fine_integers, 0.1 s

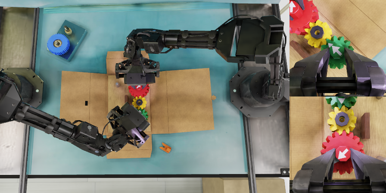R 19 -10 69, -49 -3 -87, -3 100 -2, 24. L -101 -10 72, 47 -45 -76, -70 -72 0, 24. Camera -160 -29 823, 18 0 -98, 0 -100 0
1883,-1017,6864,284,-26275,313,2364,-10141,-957,7228,25299,-10272,9331,2368

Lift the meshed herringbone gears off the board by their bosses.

1413,-331,8172,338,-26107,-43,0,-9948,-1221,8539,25161,-10020,9404,0
